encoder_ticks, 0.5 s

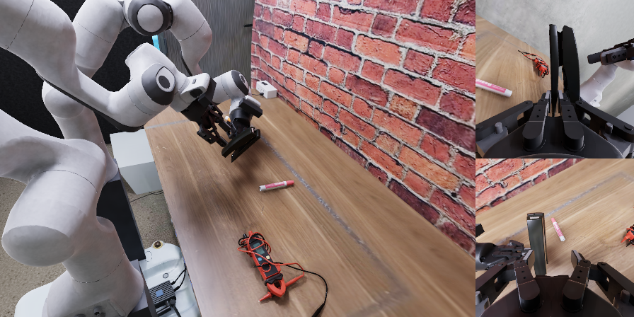R joints -17 -34 59 -160 -16 162 47, 397 -27 219, 60 -19 -77, -50 -84 -18, 59. L joints -1 40 1 -107 -61 83 71, 470 25 125, -46 -87 -17, -77 30 57, 11. Camera 120 -705 688, 34 72 -61, 90 -43 0
1852,1663,2719,223,1862,3894,2578,59,2041,2500,2064,829,1351,2991,2859,11

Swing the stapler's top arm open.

1758,1689,2806,277,1825,3907,2600,59,2041,2500,2064,829,1351,2991,2859,0
